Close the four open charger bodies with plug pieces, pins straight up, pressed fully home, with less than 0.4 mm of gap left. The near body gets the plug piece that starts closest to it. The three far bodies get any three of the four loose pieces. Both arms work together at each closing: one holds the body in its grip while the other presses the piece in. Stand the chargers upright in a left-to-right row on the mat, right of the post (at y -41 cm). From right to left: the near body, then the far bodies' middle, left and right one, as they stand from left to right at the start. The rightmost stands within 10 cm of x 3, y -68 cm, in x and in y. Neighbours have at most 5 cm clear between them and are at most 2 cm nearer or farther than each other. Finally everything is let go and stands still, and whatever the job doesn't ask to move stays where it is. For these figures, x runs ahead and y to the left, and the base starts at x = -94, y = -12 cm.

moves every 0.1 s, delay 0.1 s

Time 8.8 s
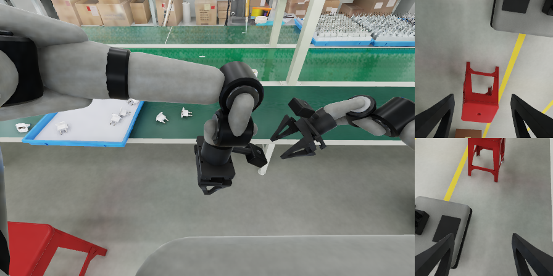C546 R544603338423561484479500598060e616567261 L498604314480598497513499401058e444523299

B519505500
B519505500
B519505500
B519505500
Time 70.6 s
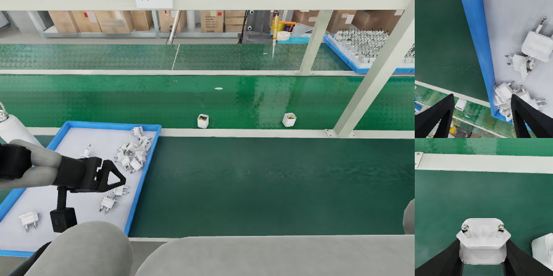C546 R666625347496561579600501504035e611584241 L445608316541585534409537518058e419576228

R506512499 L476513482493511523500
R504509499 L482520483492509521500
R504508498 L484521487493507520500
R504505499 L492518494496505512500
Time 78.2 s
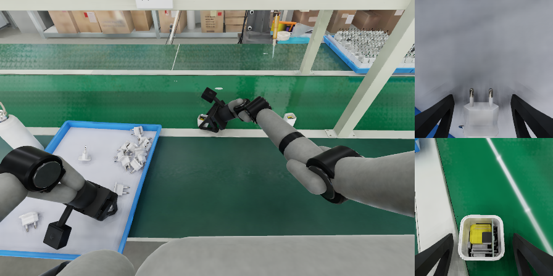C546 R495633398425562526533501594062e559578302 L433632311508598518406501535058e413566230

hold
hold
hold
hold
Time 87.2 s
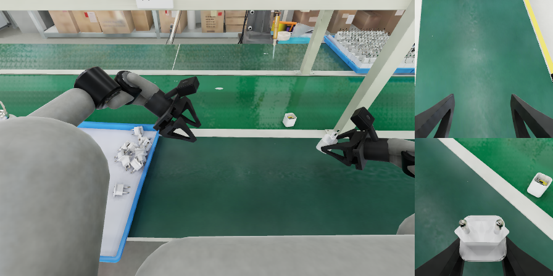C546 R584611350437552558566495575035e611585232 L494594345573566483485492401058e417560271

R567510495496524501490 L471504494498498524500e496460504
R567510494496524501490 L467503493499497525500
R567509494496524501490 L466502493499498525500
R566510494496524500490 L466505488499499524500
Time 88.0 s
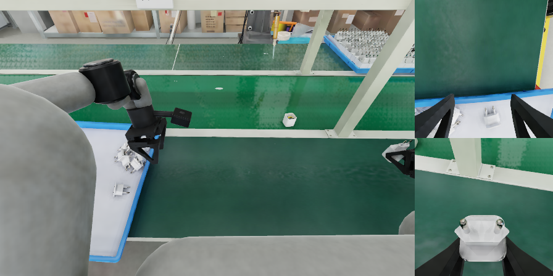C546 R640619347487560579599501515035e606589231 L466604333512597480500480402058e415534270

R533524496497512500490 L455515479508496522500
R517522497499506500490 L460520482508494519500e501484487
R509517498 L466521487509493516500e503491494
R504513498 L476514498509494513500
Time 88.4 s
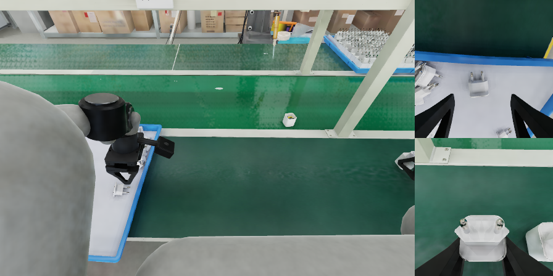C546 R651628347498562579600501502035e606591235 L449613323484598488510489401058e414529264

R504511497 L485512504508496509500
R504506498 L494513501504498504500
R504505498 L495512500
R504504498 L497507500
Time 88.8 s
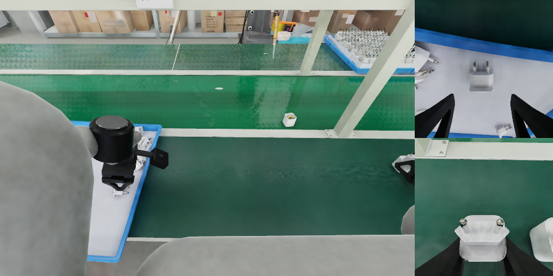C546 R651631347498562579600501502035e605591235 L443618324473596495515499401058e415530264

R504503498 L498502500e502497502
R503502498 L499499502e502495502
R503502498 L499497503
R503502497 L500496505
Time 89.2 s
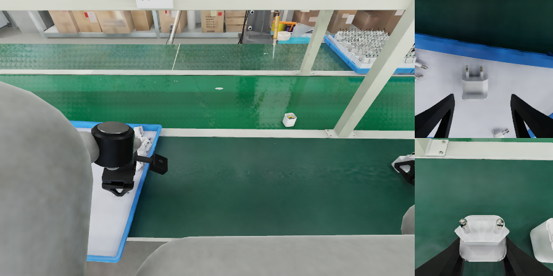C546 R651631347498562579600501502035e605591235 L443621322473596494515498401058e415530265

R503502497 L500497503
R503501498 L500497502
R502501498 L500497502
R501500499 L500498502
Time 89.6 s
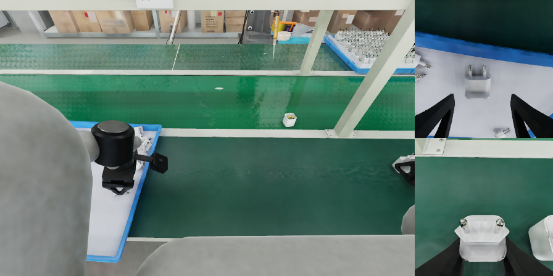C546 R651632346499562579600501501035e605591235 L443620322473596494515498401058e415530265

L500498501
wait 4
R500499500500500500516
R500499500500500500516
R500498500500500500515
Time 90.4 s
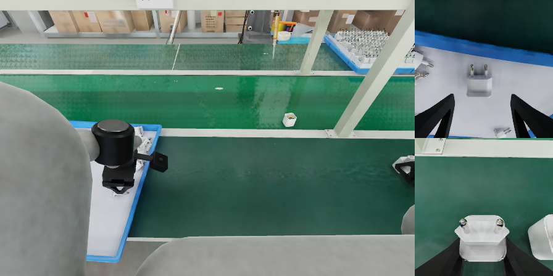C546 R652632346499562579600500501041e605591235 L443620323473596495515499401058e415530265

R500497500
R499494493
R500490486
R494480477
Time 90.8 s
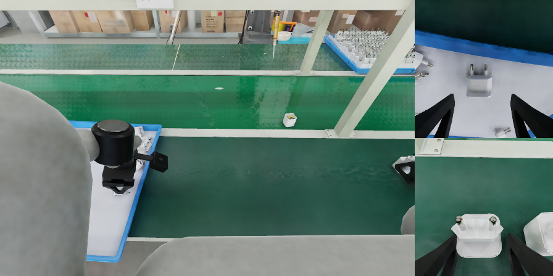C546 R653630345501561579600499500050e604592234 L443620323473596495515499401058e415530265

R485475473
R464475490499497502500
R447481507499496502500
R439484521500495502500
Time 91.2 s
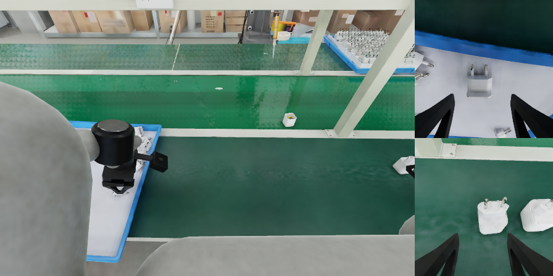C546 R649621337501562578600498500050e602592226 L443620323473596495515499401058e415530265

R442486526500496502500
R444489531500496502500
R445488535501496501500
R448489537501497501500
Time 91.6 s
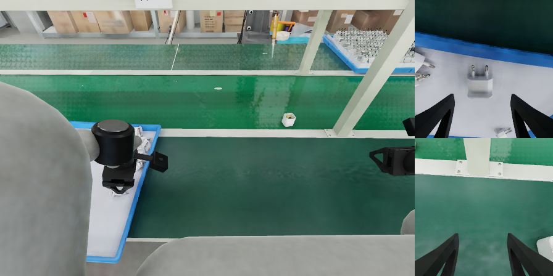C546 R625617347497563577600499505050e600595231 L443620323473596495515499401058e415530265

R449489538501496501500
R451489540501496501500
R453490541501496500500
R455494542501496500500
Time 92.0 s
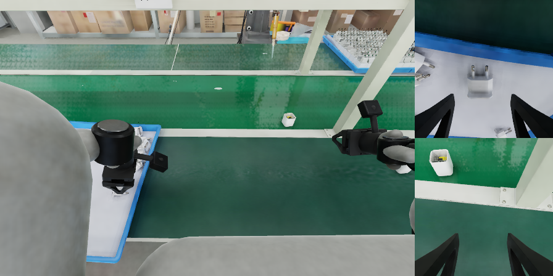C546 R600615364490562578599501512050e598597246 L443620323473596495515499401058e415530265

R459498543501496500500
R465506544501496500500
R470509545501496500500
R483511537
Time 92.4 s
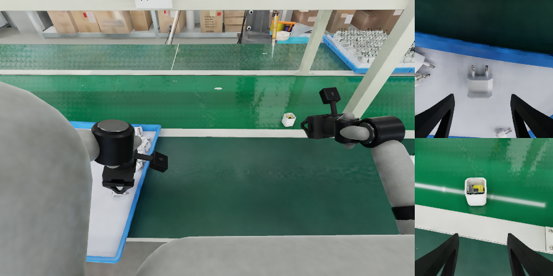C546 R585617378486562577598501517050e595597260 L443620323473596495515499401058e415530265

R489510529
R495508520
R495508514500499500500
R498504507
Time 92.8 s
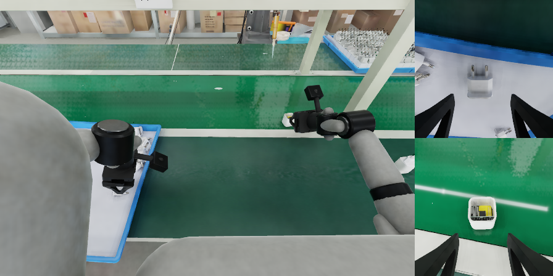C546 R580622390486562577598500518050e592594271 L443620323473596495515499401058e415530265

R498500502
R498499500
R498499500
R498499500
R498499500
R499499500
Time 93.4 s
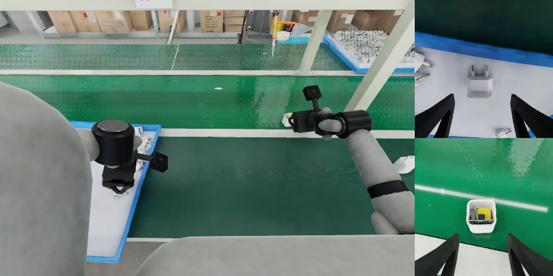C546 R580624392486562577598500518050e592594272 L443620323473596495515499401058e415530265

R499499501
hold
hold
hold
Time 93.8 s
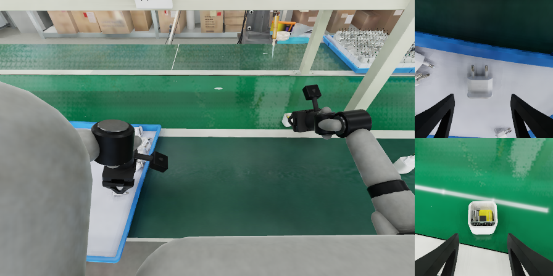C546 R579623392485562577598500519050e592594272 L443620323473596495515499401058e415530265

hold
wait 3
R499505504500499500513 L498506501
R498511509500499500513 L496512503
R498515513500499500507 L494517503
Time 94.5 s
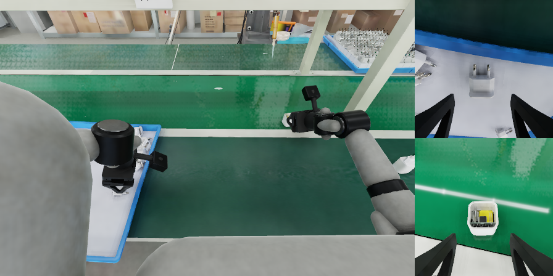C546 R579625393485562577598500520058e591593273 L442620324472596496516500401058e415531265

R496514516 L496522499
R496509515 L498519498
R496506512 L499515499
R498503509 L500511500
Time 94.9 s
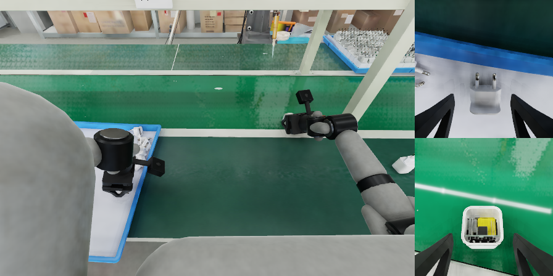C546 R578631398484562577598500520062e589592277 L440627324472596496516500401058e415534266

R499503507 L500509499
R499500504 L501505499
R499498502 L501502500
R499498501 L502501500
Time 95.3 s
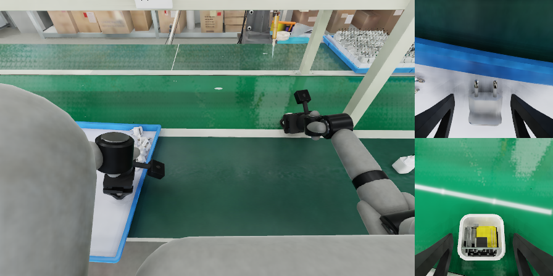C546 R578633400484562577598500520062e588591279 L439629324472596496516500401058e415536266

R499498501 L502501500
L502501500
hold
hold
hold
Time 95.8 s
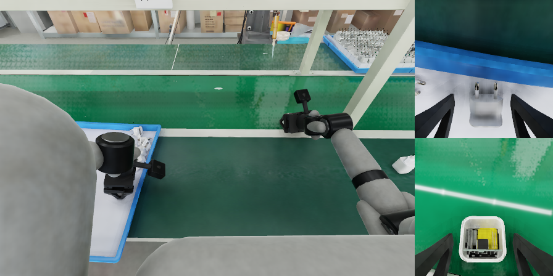C546 R577633401484562577598500520062e588591280 L440630324472596496516500401058e415536266

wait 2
L499502497499501500500
L499504495
L498504494499502500500
L498502497
L498500498
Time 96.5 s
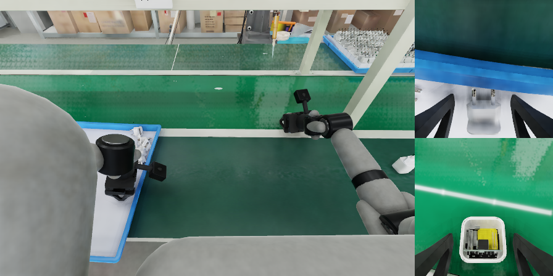C546 R577633401484562577598500520062e588591280 L440631324473596495514499401058e415536266

L499500498
hold
L499500498
L499499498
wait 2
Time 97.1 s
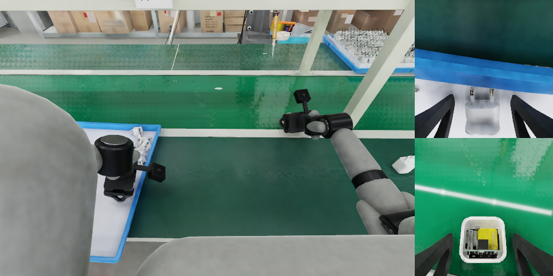C546 R577633401484562577598500520062e588591280 L440631323473596495513499401058e415536266

hold
R500500500500500500460 L500499500500500500460
R500500500500500500460 L500500500501500500460
R500499500500500500460 L500499501501500500460
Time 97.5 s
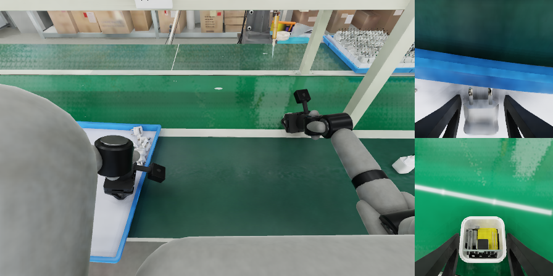C546 R577633401484562577598500520042e588591280 L439631323473596495513499401038e415536266

R500499500500500500466 L500500500500499500468
R500499500500500500466 L500500499499499500468
R500499500500500500466 L501499499500500500468
hold
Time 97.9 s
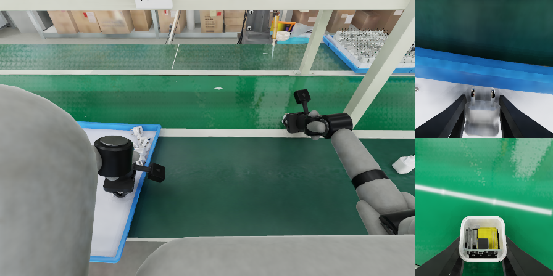C546 R578633401484562577598500520036e588591279 L439631323473596496513500401033e415536266

hold
R499490496501498501490 L504490495
R497482492502496501490 L508481491
R492473480504490503490 L519468492
R491472468504485506490 L525454501
R488478457503481509490 L538451511499502494490
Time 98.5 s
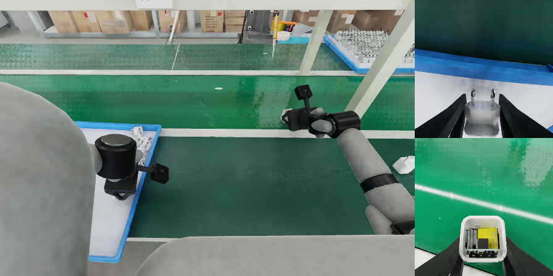C546 R573624396473557578595502531036e592592274 L444624319473596494514497401033e415532265

R484483453503479511490 L546453517497504487490
R479485454504477511490 L551458522494502482490e507487516
R477486455505477510490 L555463521492499480490e510493523
R475487458508477507490 L556467525495496478490
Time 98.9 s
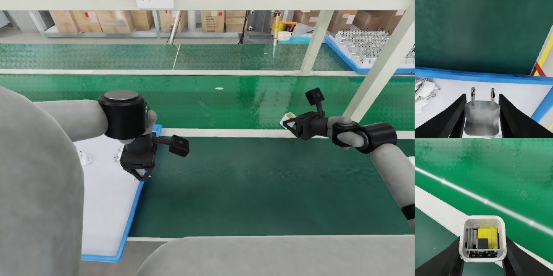C546 R566616379443546568580513558036e602591260 L463608323492599486512487402033e417528269

R472488459509477505490 L556469526497494476490
R469490461509477501490 L549478519499495474490
R468489464510477498490 L542486515501496473490
R464491468510477493490 L535489513504499473490e493515495
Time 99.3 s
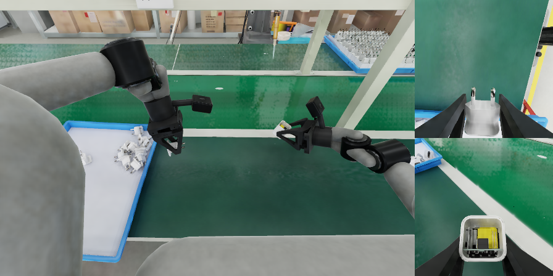C546 R554611363421534551556508582036e607589251 L484595334528595485513480403033e418533276

R462492471510478490490 L532489512505502473490e493511492
R456492475507477488490 L526488514506502473490
R456491481506477487490 L522490517508502474490
R458489491505479488490 L523494511507503474490
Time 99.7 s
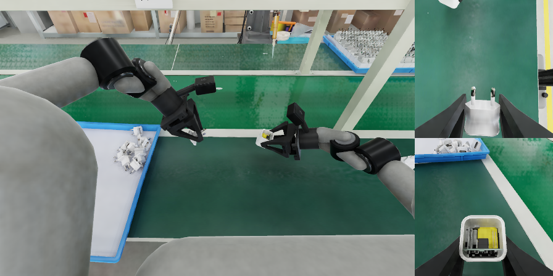C546 R538609352413540528527493596036e610585253 L498590339562578490503486401033e416541273

R461490498503481491490 L523494511507503473490
R470491503502487495490 L523494513507503473490
R480494507501492497490 L525495513507504473490
R490496504500496499490 L529497511507503472490
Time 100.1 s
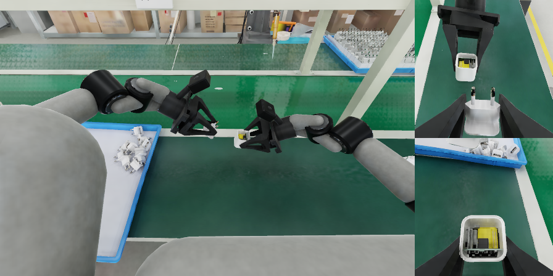C546 R522606350413549508502486599036e609582265 L507588344586551493494497400033e416553271

R497498501 L530498511508501472490
L531503508507498473490
Re503494501 L530506508506496475490
Re503494502 L524506506504496482490
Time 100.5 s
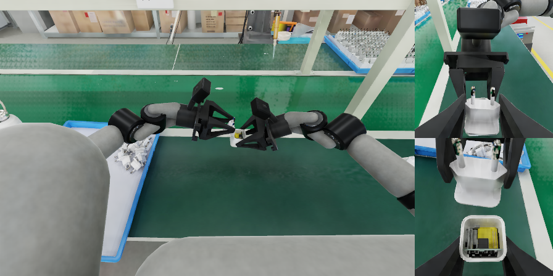C546 R520606350413549506499486599036e607582267 L519589347599516496494510401033e423572271

R502500501 L518505505503497489490
L510501502502498495490
L502498503
L500497502
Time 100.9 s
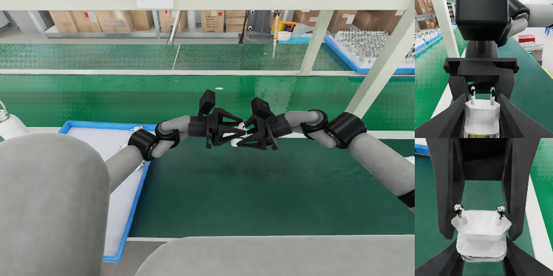C546 R521606350413550506499486599036e607581268 L525592348600503500500512401033e430583270

L500497502
L500497502
L500497502
L500497501
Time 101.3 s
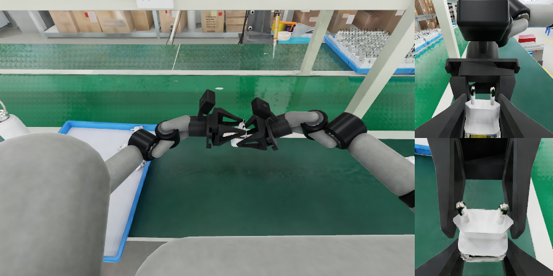C546 R521606350413549506499487599036e608581268 L525592349600503500500513401033e430583270

hold
hold
L500501500500499501490
L501504499499498502490
L502504499499497502490
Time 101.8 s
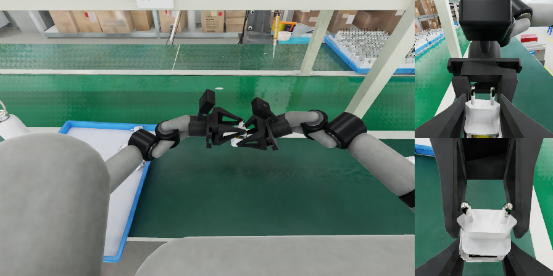C546 R521606350413549506499487599036e608581268 L525592349600503502502513401033e430583270

L502503498499498501490
L501504499
L501505499
L501505499
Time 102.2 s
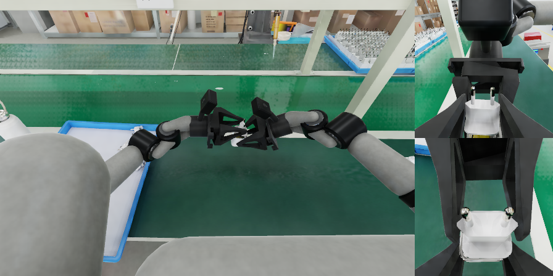C546 R521606350413549506499487599036e608581268 L526592349600504504504514401033e430582270

L501505499
L500505499
L500504499
L501502499
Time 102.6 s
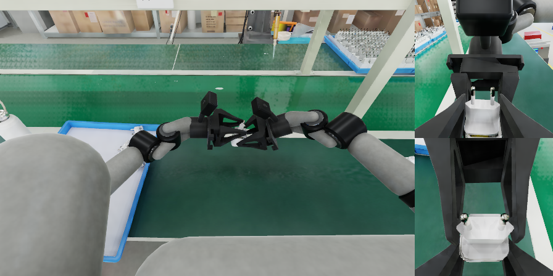C546 R521606350413549506499487599036e608581268 L526593349600504504504514401033e430582270

L501502499
L500502499
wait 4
L500500500
L500501500
L500502500
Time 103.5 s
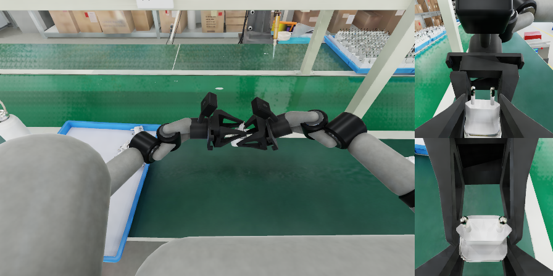C546 R521606350413549506499487599036e608581268 L526594349600504504504513401033e430583270

L500502500
L500503500
L500502500
hold
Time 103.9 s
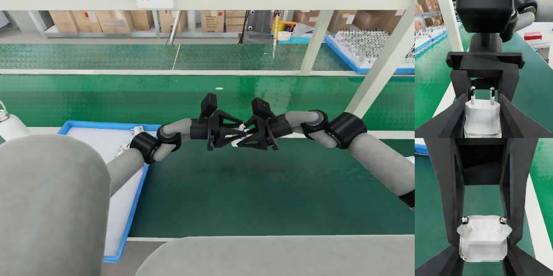C546 R521607350413550506499487599036e608581268 L526594349600504505504513401033e431583270

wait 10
L500500499
L500500497
L500500496
L501499496
R500498501 L501500496
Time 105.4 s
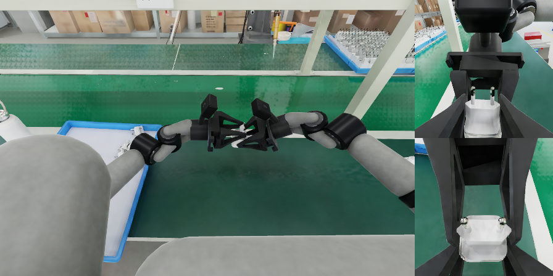C546 R521607350413550506499488599036e608581268 L526595349600504505504513401033e431583269

R500498501 L501500495
R500498501 L501500497
R501498501 L500500501
R500498501
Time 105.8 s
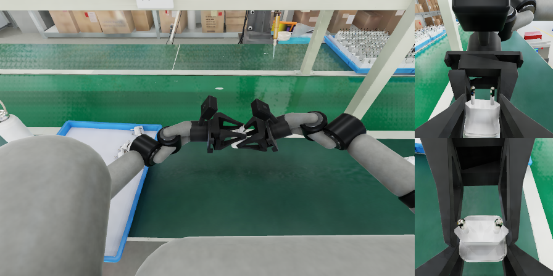C546 R521608350413550505499488599036e608581268 L526595349600504505504513401033e430583269

hold
L500498500
L501498500
L501498500
L500498500
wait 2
L501498499
hold
L501498499
L501498499
L500498500500500500522
L500498500500500500522
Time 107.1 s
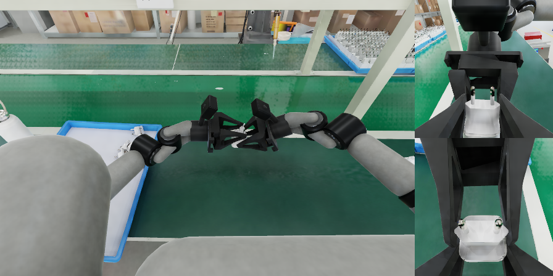C546 R521607350413550506499488599036e608581268 L526595349600504505504513401033e431584269

L500498500500500500519
L499497501
R508500499 L497498501
R516500498 L495498502
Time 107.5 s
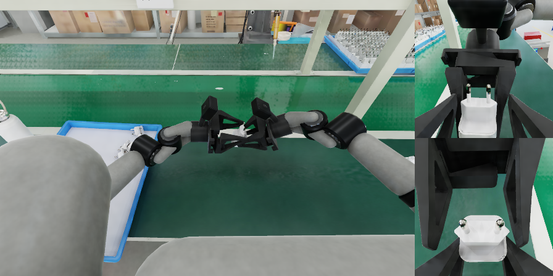C546 R521607351413549506500487599036e608580267 L526596348600504504504513401053e430583269

R530499498499506498490 L493497501
R539500497497512498490 L492496501
R551502498495518495490 L490494502
R558507498492520492490e527466474 L491492502
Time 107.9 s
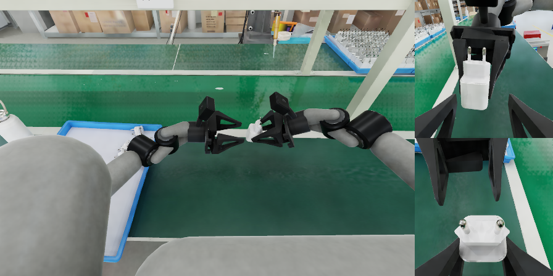C546 R534603352415550517512487598036e614576262 L524596348600505504504512401053e429582269

R559510498491519490490e524464478 L490492501
R557511498492518489490 L490492501
R556510498494519489490 L488492501
R555514494493520490490 L487492501
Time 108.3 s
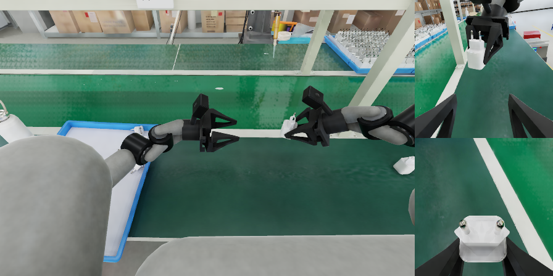C546 R559602355430562536538490592036e622566253 L520594349600505504504512401053e427581268

R559516492494522493490 L485491500
R561514491496523496490 L485491500
R562514490499526500490 L484491500
R564515489501528503490 L483492500
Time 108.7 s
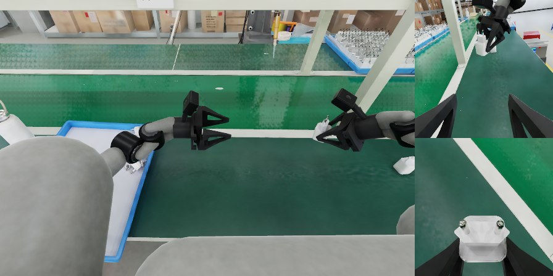C546 R583605353450570552564488576036e620571242 L514592349600505504504512401053e425578266

R562517487502528506490 L483492500
R563518487502529506490 L484492500
R563520488502529507490 L486492499
R560521488503529508490 L487493499
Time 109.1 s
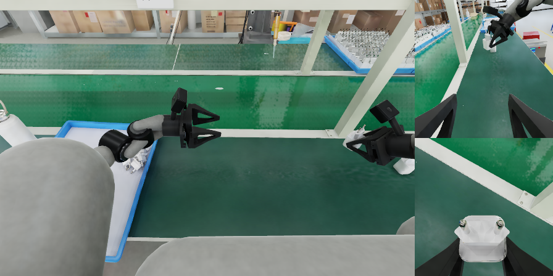C546 R606610350469564570588491547036e612582231 L508590349600505505504512401053e422575265

R559527489502529507490 L488493499
R557532490500528507490 L489493500
R542534493498521505490 L491493500
R529530496499515502490 L491494500
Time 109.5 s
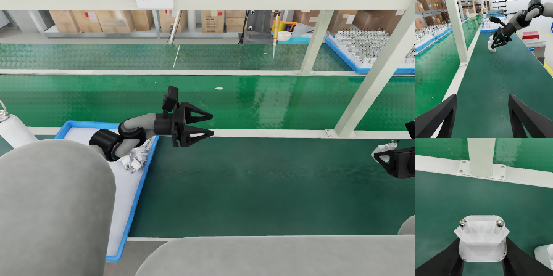C546 R630620346494561579600498509036e604591228 L504589348600505505504512401053e420573264

R513525499499507501490 L492495499
R507520499 L492495500
R504514499 L493494500
R502511499 L493494500
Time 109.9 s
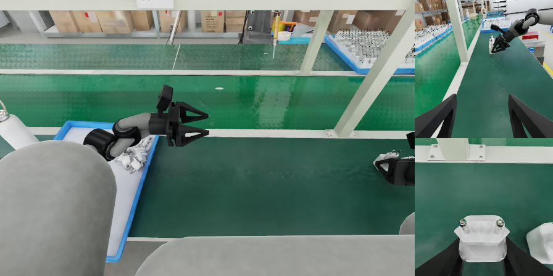C546 R634628346499562579600501500036e602593229 L501588348600505505504512401053e418571263

R502509499 L494495500
R502508499 L495495500
R503506498 L497495500
R502504498 L498496500
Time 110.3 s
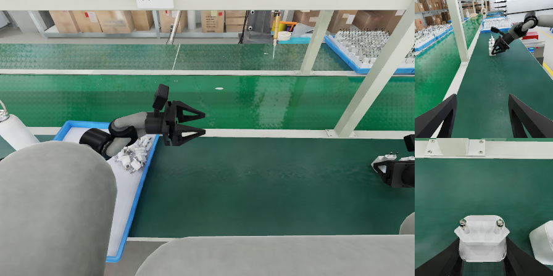C546 R634631346499562579600501500036e602593229 L499588348600505505504512401053e418570262

R502503498 L499496500
R502503498 L499496500
R502504498 L499496501
R502504498 L500497500
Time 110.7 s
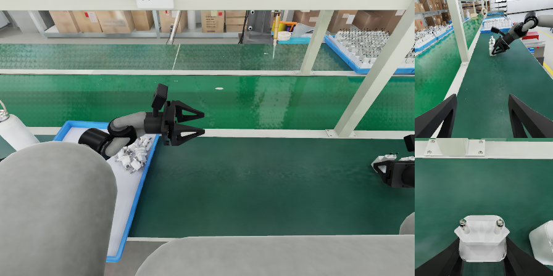C546 R634631346500562579600500500036e602593229 L498587348600505505504512401053e417570262

R501503499 L500497500
L500498500
hold
hold
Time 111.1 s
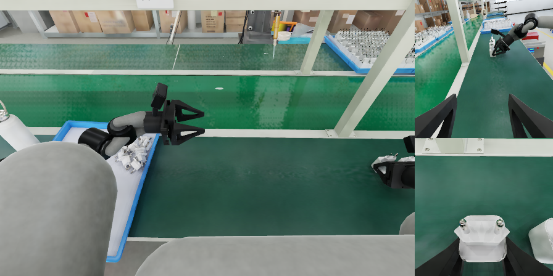C546 R635632346500562578600500500036e602594229 L498587348600504505504513401053e417570262

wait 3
R500499500500500500516
R500499500500500500516
R500498500500500500514
R500497500
R500493492
